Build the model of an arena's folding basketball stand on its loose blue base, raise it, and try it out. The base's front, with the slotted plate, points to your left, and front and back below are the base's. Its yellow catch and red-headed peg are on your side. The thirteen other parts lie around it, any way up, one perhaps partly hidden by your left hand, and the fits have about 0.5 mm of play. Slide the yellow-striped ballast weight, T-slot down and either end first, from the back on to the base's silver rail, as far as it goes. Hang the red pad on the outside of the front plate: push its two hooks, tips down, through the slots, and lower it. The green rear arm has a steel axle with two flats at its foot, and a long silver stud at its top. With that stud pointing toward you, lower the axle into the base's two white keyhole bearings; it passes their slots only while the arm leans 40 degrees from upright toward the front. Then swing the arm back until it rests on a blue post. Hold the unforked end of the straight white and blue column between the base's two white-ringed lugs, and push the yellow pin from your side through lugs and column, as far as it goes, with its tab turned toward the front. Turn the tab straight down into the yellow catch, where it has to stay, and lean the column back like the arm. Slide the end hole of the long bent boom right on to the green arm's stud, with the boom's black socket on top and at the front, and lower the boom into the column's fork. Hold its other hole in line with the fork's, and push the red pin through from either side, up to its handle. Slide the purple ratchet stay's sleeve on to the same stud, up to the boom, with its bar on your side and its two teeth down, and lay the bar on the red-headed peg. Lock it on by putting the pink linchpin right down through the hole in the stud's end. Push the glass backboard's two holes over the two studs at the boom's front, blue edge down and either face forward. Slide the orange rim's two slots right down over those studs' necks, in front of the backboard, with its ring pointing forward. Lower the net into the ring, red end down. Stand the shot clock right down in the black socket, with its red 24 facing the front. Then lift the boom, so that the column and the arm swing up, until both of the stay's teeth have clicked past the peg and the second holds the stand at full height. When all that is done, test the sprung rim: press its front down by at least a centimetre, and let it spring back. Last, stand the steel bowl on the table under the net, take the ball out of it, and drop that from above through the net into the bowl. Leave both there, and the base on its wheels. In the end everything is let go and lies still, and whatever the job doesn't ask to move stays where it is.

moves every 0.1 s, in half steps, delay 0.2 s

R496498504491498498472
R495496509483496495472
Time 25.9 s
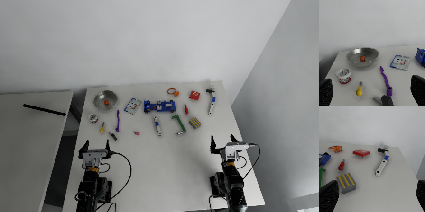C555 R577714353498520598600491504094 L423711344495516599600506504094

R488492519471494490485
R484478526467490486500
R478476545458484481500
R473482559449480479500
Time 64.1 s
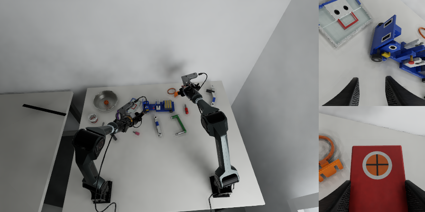C555 R543738448504576565593473526062 L464740398523571566577444532033

R403442482534434474490 L454512464454452467500
R398440473536434476490 L464508459453454463500
R396440466536434478490 L472506456453456460500
R394442456537434480490 L483500453452458457500
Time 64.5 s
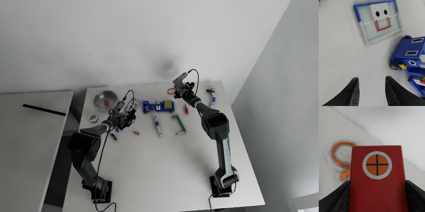C555 R532732445491567574573454550062 L456739395520580557553442562033

R394442450537436480490 L490496451452458454500
R395444440537438483490 L500488449452460451500
R393444433539436484490 L509484446451462450500
R394446423539436487490 L517474445452466446500
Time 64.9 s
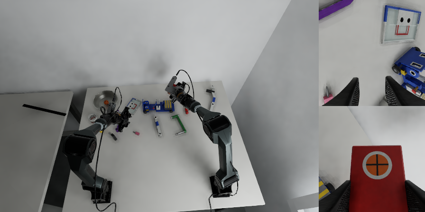C555 R520726439476558578547437562062 L453736391525584548526446580033

R398448416540438488490 L524468446452468443500
R402450406541438491490 L531456447452472440500
R404450400541438494490 L538446446451474435500
R408452390541440496490 L543434447451478432500
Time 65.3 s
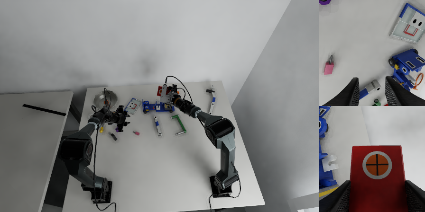C555 R505719426454547575511419558062 L454728387539583539492460591033

R413454381541440499490 L547422445454480429500
R423456379540444501490 L547414448457486429500
R430458380537448504490 L548410449460490428500
R442462394530456508490 L546414452463496434500
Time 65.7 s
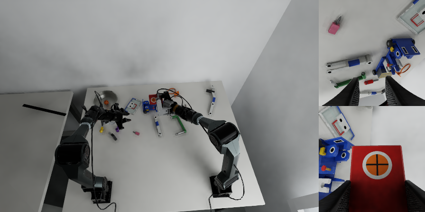C555 R495714411436539566487409541062 L456717385555575536471477593033

R453466406525462511490 L542418454467500438500
R463472421518470513490 L540430458472504445500
R470476432514474515490 L539436460473506449500
R475480445509480514490 L546458466478508459500
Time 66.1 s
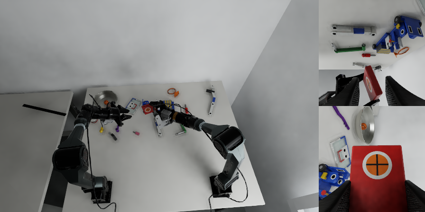C555 R487709393420530552474405515062 L458704382571562535459496591033

R478482453505484515490 L552476472480510466500
R483484471501490517490 L547486475481510470500
R486488485495496517490 L538490475482510475500
R488490495492500517490 L531494474482510475500
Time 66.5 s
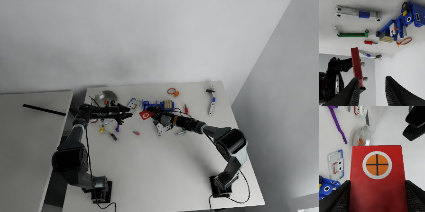C555 R485708385415527545472404504062 L461699381575556534458501591033

R491490498490502518490 L528496474480510477500
R491490498490502518490 L528496474480510477500
R492490500490502518490 L528496474480510477500
R493492502489504515490 L526498475483512480500
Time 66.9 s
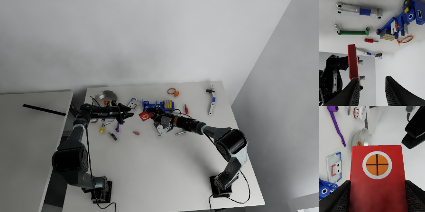C555 R485707385414526544473404503062 L462699381576556535457502590033

R496498504491504510490 L521498473486512485500
R499506504493502505490 L514498478491510489500
R500508503 L510498482494508495500
R499506501 L507498490497504497500
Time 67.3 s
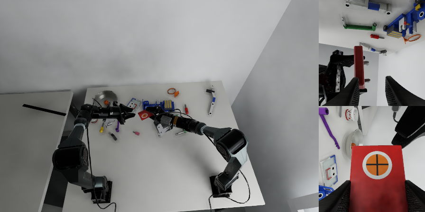C555 R483705384413521544479402506062 L464699379581551529460511591033

L503500494
hold
hold
hold
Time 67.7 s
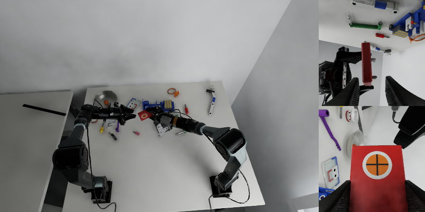C555 R483706384413522544480402508062 L465699378582551527462513591033

hold
L508506500
L518514500499500499500
L524520503
L523522507500500497500
L515518508
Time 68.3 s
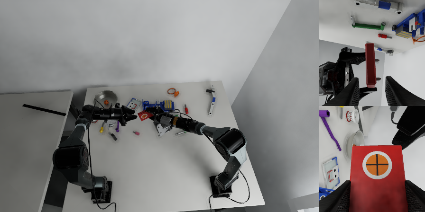C555 R483706384413522544479402507062 L467700377582550526463514592033

L513514509
L513512509
L515512511
L512512511
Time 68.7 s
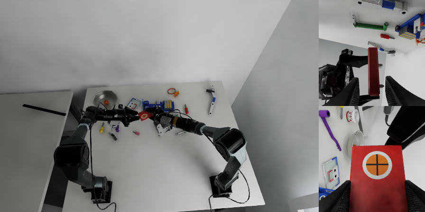C555 R483706384413522544479402507062 L471702378583549525463516592033

L512512511
L513512509
L509508508
L505506507
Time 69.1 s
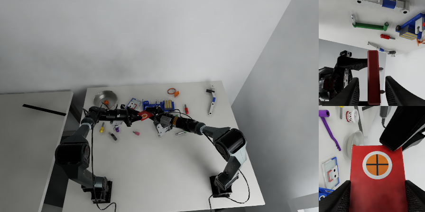C555 R483706384413522544479402507062 L473704379583549525463516592033

L500502506
L499502504
hold
hold
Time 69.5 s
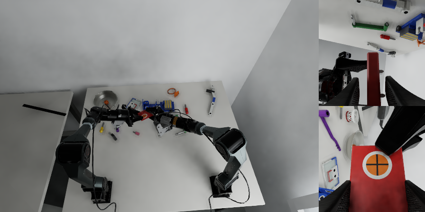C555 R483706384413522544479402507062 L474705379583549525463516592033

L500500503503500503467
L500500503501500501467
L500500500501500501481
L499500501501500501488
L500500500500500500488
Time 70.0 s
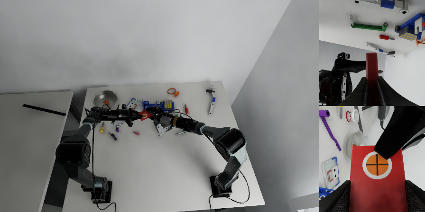C555 R483706384413522544479402507062 L474705379583550526463514592013

L500500500500500500488
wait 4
R500500500500500500514
R500500500500500500514
R500500500500500500512
hold
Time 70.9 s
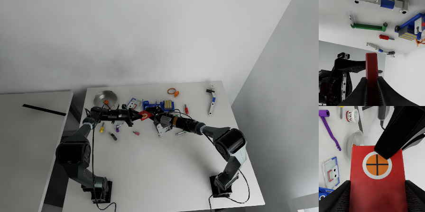C555 R483706384413522544479402507074 L474705380583550526463514592013

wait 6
R517498491
R535494483
R557500479492504500500
R571504475485506502500
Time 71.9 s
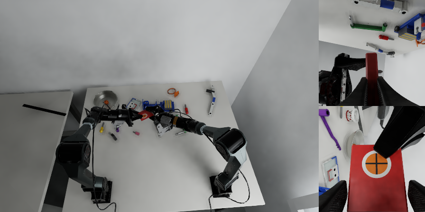C555 R484706384413522544479403507074 L474705380583550526462514592013

R572528489469512502500 L497502500507502507490
R570552504455518502500 L493504499513506512490
R557570511452520502500 L489506501521510522490
R550582513452524502500 L485508502528512528490
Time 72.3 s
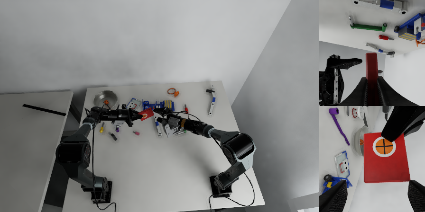C555 R495708382415526546480404518074 L474705380582550526463513592013

R540582512457522499500 L478504507539516538490
R533586511460520499500 L472502510548520543490
R532578510466520499500 L470506516551524548490
R529572507470518497500 L468512520549526553490
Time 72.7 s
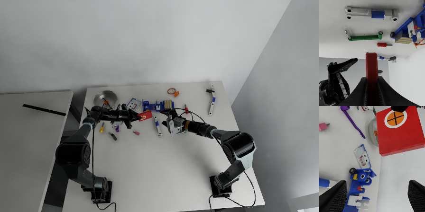C555 R502717384420535548485410541074 L472708379577558526470496595013

R526562504476516497500 L466518529547526556490
R521556503479514497500 L465520533545528557490
R517544499484508497500 L462522542544528559490
R513532498487506496500 L463524547544530559490
